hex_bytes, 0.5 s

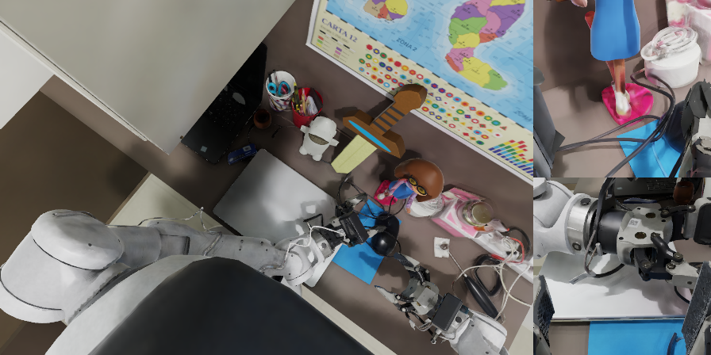R 283 686 -80, -79 -3 61, 61 0 79, 87. L 275 730 63, 86 -3 51, 51 12 -85, 83. Camera 856, 0 98 20, 100 0 0

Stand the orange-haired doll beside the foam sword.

done
